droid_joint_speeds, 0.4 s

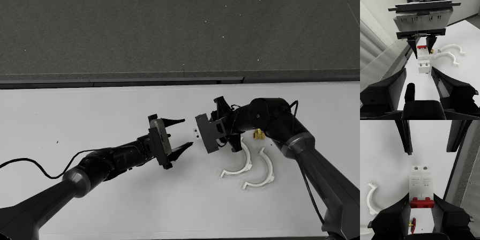R joints 17 107 -80 20 50 -105, 393 -99 118, 27 30 -91, 87 33 37, 34. L joints -25 103 -49 58 -47 -10, 367 -7 137, 44 -84 -31, -85 -28 -44, 61. Camera 143 -10 726, 41 2 -91, 1 -100 -2

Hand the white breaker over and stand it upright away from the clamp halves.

[0.00, 0.01, -0.01, -0.01, 0.02, 0.00, 1.00, -0.01, 0.00, 0.00, -0.03, 0.01, 0.01, 0.39]
